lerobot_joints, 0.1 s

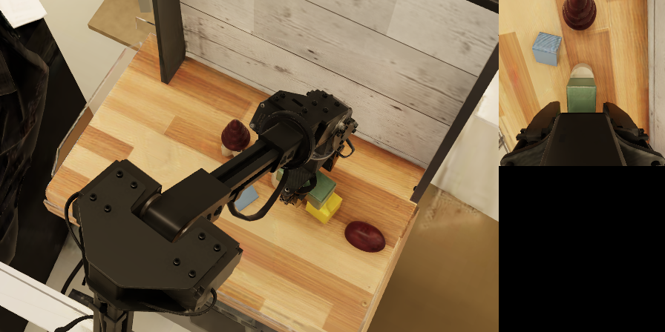R joints -10 17 21 2 53 -91, 312 -53 58, -1 1 -100, 98 -19 -1, 46. Camera 6 -139 864, 33 17 -93, 47 -88 0
{"j1.pos": -10.1, "j2.pos": 17.2, "j3.pos": 21.1, "j4.pos": 1.7, "j5.pos": 52.7, "j6.pos": -90.6, "grip.pos": 90}

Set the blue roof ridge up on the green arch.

{"j1.pos": -9.7, "j2.pos": 14.5, "j3.pos": 19.9, "j4.pos": 1.6, "j5.pos": 56.2, "j6.pos": -90.1, "grip.pos": 92}
